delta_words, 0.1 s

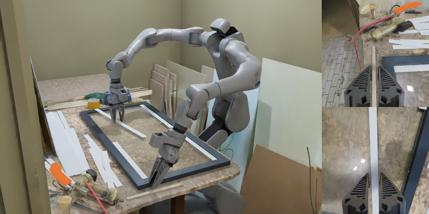R -260 786 1920, 0 100 0, -77 0 -63, 42. L -30 771 1208, -42 89 -19, -41 0 91, 26. Camera 816, 0 34 94, 100 0 0

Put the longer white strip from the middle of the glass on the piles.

R left 1 up 1 near 2 tipaway 0 close 8 L left 2 up 10 near 1 tipaway 0 open 1
